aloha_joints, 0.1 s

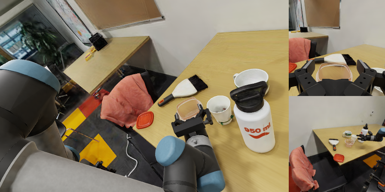R joints -246 -49 106 -79 -12 -158, 537 -291 152, 82 57 -8, 57 -82 0, 85. Camera 199 -628 655, 45 69 -56, 47 -72 -51
[-4.301, -0.862, 1.852, -1.384, -0.217, -2.756, 1.00]

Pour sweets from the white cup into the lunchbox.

[-4.322, -0.830, 1.920, -1.479, 0.023, -2.752, 1.00]
